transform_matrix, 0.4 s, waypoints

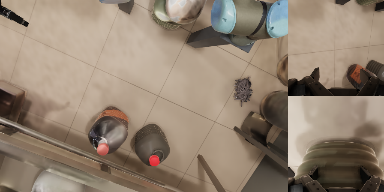R 253 -11 112, -62 6 -78, -1 -100 -6, 88. L -402 621 637, -18 -41 -89, 1 -91 42, 87. Camera -314 85 1531, -18 -14 -97, 43 -90 5
right matrix: 0.780 -0.015 -0.625 0.253 0.029 -0.998 0.059 -0.011 -0.624 -0.064 -0.778 0.112; gripper: 0.088
left matrix: 0.984 0.006 -0.178 -0.402 -0.069 -0.910 -0.410 0.621 -0.165 0.415 -0.895 0.637; gripper: 0.087

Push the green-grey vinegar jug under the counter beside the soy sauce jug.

right matrix: 0.787 -0.014 -0.617 0.254 0.028 -0.998 0.059 -0.011 -0.617 -0.064 -0.784 0.111
left matrix: 0.984 0.006 -0.178 -0.402 -0.068 -0.910 -0.410 0.621 -0.165 0.415 -0.895 0.637
